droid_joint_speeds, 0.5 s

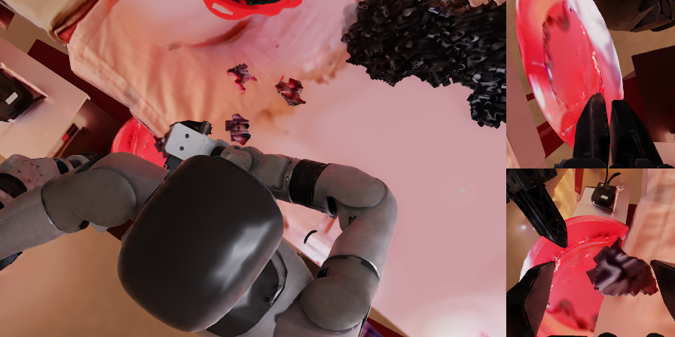R joints -70 1 106 13 61 7 -1, 83 187 11, -24 78 -58, 96 28 -2, 74. L joints 55 40 12 -2 77 -39 10, 18 229 -41, 48 -32 -82, -76 30 -57, 2. Camera -13 -57 1072, 14 11 -98, 61 -80 0

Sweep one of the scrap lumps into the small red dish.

[0.05, -0.02, 0.09, -0.24, -0.04, 0.05, -0.19, 0.10, 0.00, 0.00, 0.00, 0.00, 0.00, 0.00, 0.00, 1.00]
